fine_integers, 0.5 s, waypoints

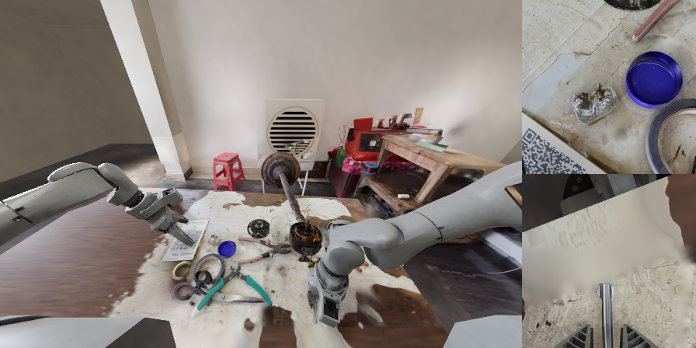R 99 -166 29, 0 -1 -100, 36 93 -1, 19. L 300 327 153, 24 -35 -91, -83 -55 0, 119. Base. Camera -109 27 667, 87 0 -50, 0 -100 0
9871,-16612,2919,-5703,-30857,99,1941,30048,32699,15311,25396,-13667,5664,11891,0,0,0

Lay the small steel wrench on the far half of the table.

10423,-16592,1683,-5485,-30935,79,1434,30042,32699,15304,25410,-13643,5635,11891,-5,1,4
